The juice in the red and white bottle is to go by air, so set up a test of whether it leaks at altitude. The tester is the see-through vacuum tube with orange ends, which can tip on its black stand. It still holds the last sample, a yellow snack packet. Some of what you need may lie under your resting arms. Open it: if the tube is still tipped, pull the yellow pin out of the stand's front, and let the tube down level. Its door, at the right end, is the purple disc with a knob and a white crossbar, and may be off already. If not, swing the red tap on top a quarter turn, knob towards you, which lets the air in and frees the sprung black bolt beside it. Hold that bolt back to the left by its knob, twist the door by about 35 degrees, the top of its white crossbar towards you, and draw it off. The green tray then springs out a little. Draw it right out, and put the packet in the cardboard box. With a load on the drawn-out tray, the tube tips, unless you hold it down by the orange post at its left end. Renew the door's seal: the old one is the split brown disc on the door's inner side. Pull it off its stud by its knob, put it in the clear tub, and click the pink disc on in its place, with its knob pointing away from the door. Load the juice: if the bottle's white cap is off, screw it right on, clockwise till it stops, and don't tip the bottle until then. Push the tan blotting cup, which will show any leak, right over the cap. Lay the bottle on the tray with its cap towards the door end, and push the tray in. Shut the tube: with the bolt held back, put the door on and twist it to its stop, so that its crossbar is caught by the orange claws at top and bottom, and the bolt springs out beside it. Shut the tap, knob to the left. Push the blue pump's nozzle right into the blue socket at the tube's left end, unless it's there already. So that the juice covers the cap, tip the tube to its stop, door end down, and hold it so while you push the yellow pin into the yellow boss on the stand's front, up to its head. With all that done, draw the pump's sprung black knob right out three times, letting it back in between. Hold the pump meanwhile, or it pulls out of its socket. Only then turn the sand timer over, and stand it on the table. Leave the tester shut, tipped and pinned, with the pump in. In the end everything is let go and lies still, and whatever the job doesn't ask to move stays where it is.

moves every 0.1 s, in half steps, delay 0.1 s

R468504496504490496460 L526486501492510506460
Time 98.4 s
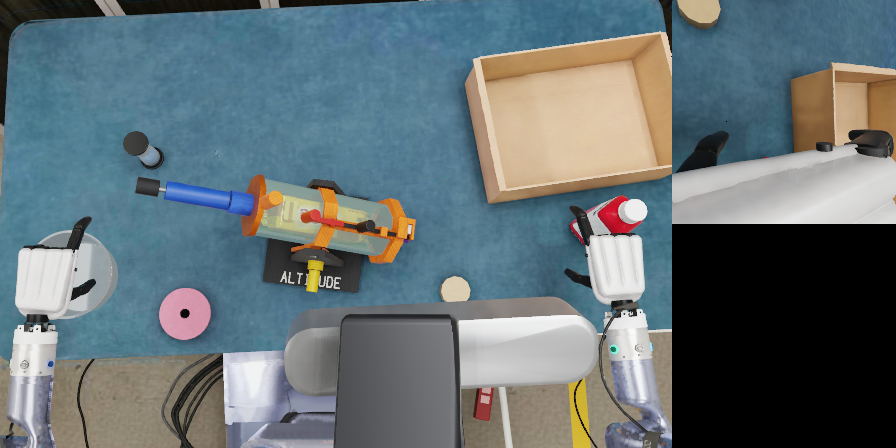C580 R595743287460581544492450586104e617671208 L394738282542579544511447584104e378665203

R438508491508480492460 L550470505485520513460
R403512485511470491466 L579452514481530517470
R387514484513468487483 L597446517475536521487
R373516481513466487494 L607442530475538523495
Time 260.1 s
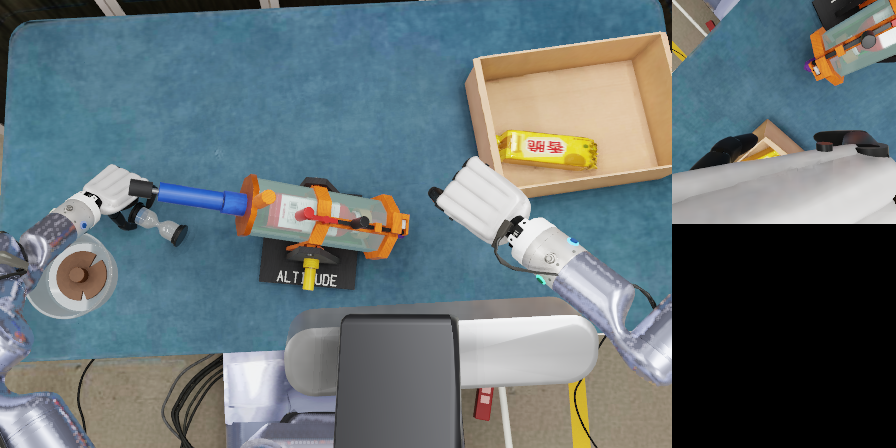C580 R542703294500600500420500560050e613642212 L403772304530587461543524587035e400663246

L496474500520504509490
L496478496518502507490
L498478498518502509490
L498480498518502509490
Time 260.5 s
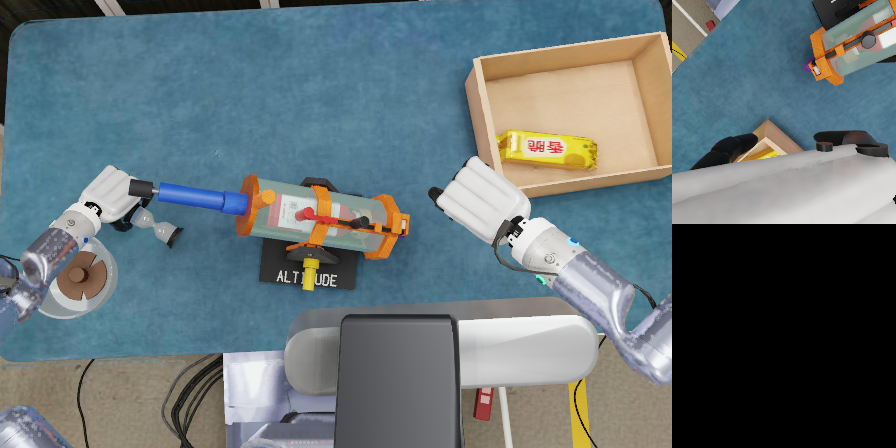C580 R542703294500600500420500560050e613642212 L403767303520594472547516587035e394657241

L498480498520502509490
L496480498521504511490
L498478496523506511490
L498478496527506515490
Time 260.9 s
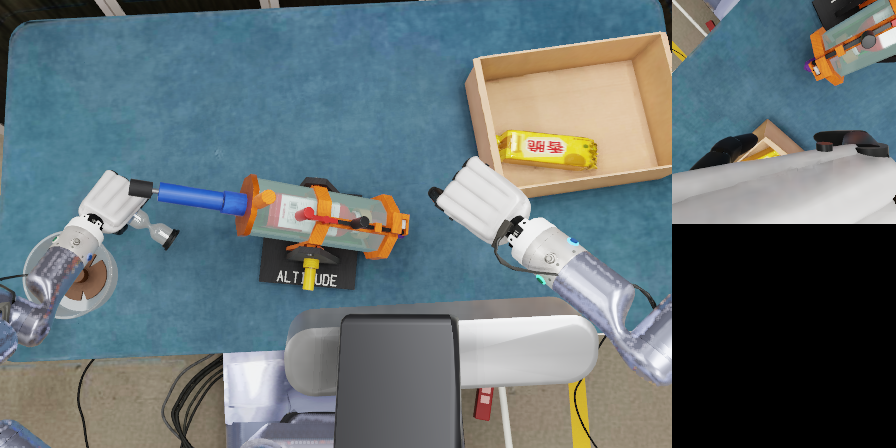C580 R542703294500600500420500560050e613642212 L402764302509599485550508586035e389656235

L498478494529506520490
L500478492533508522490
L504480492537510526490
L509482490538512530490
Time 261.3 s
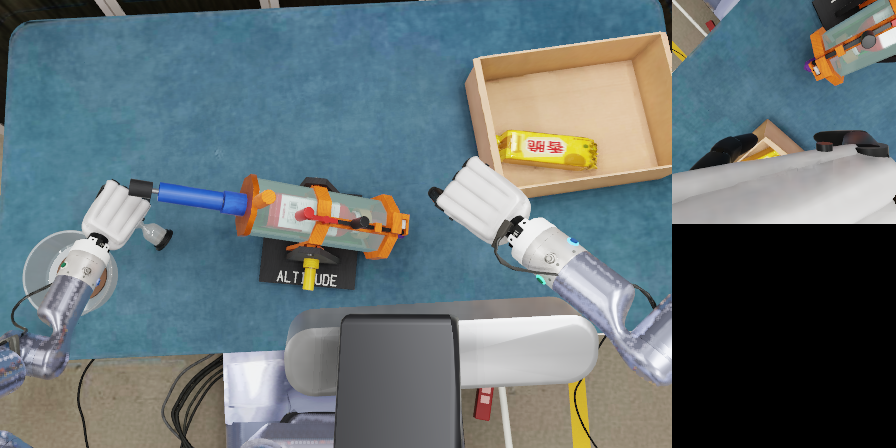C580 R542703294500600500420500560050e613642212 L401759301490599509557499582035e386660230

L513482489540512532490
L521486489540514536490
L524490491540514540490
L532496494538514540490
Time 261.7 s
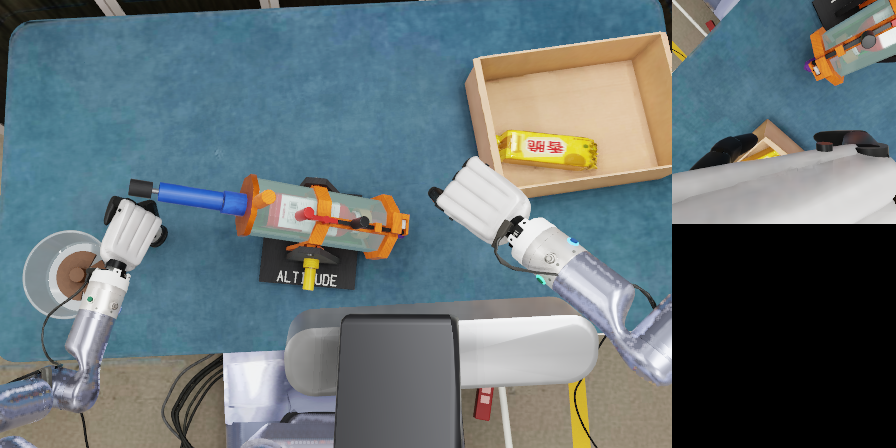C580 R542703294500600500420500560050e613642212 L404755300462582542568493573035e386677225

L536500496536516540490
L540510498534516540490
L542518498532516540490
L530526498519510523490
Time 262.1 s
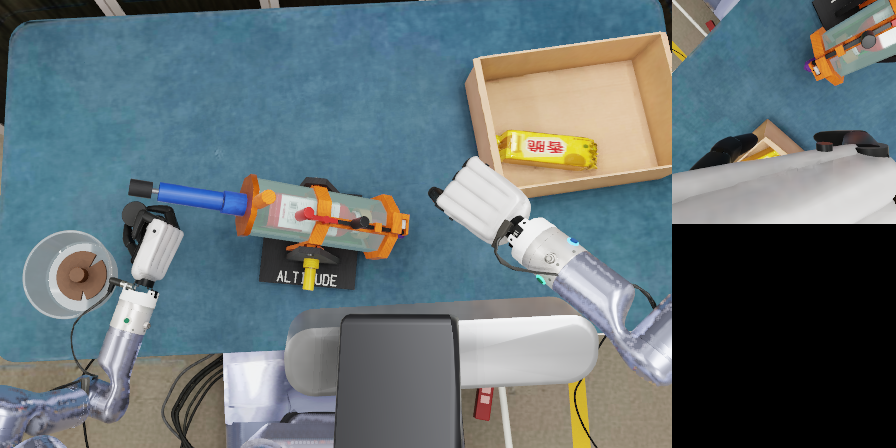C580 R542703294500600500420500560050e613642212 L410756300448557563576498565035e391691223

L514528499508504506490
L502522500
L504518498
L502508498
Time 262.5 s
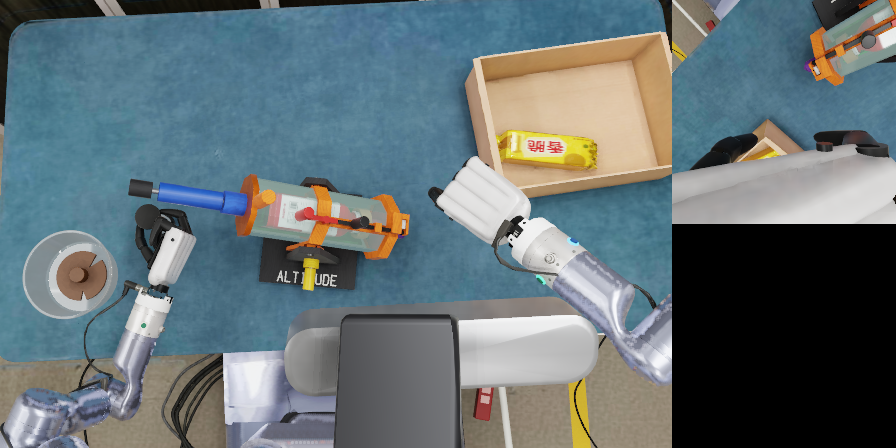C580 R542703294500600500420500560050e613642212 L412761300446550568578500562035e397700221

hold
hold
hold
L500502500500500500537
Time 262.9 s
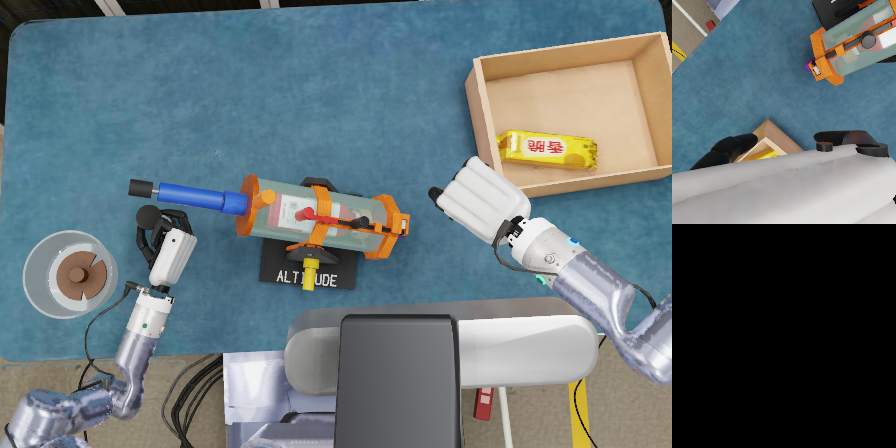C580 R542703294500600500420500560050e613642212 L412761300446550568578499562035e398701220

L500502500500500500537
L500500500498500500521
L500500498498500500506
hold
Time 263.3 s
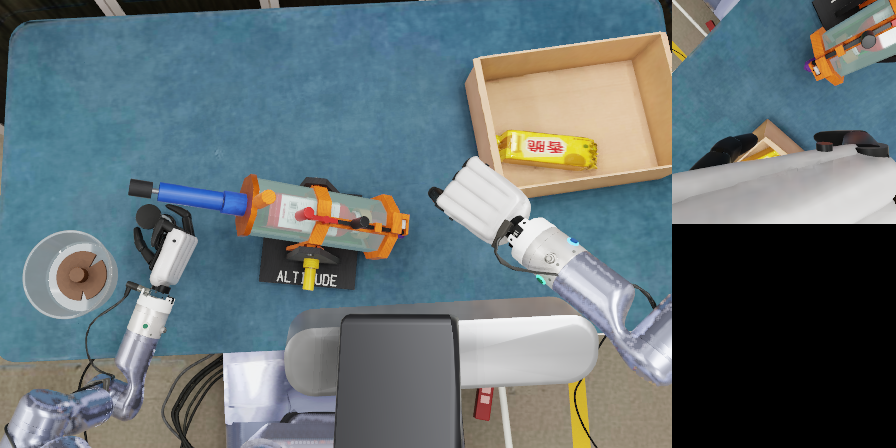C580 R542703294500600500420500560050e613642212 L413762299447550568578499562061e398701220

hold
hold
L509492490
L517482477
L520464471502502498500
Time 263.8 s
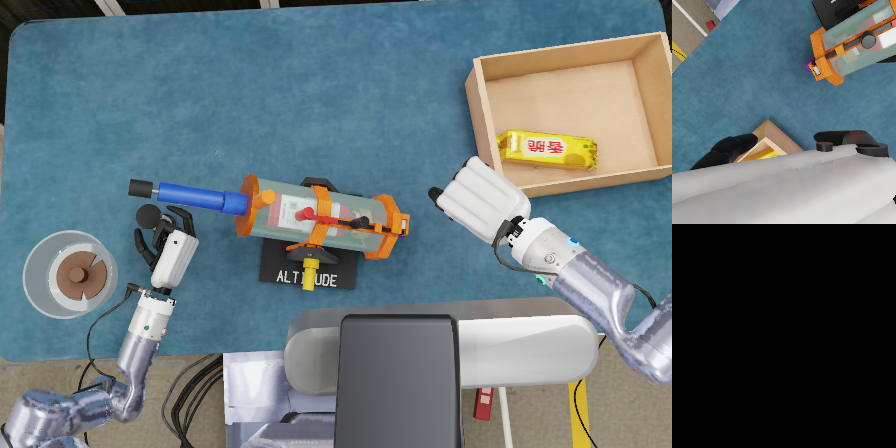C580 R542703294500600500420500560050e613642212 L414761298446550568578500562061e396700220

L514448471
L467438476
L425436484
L408454489
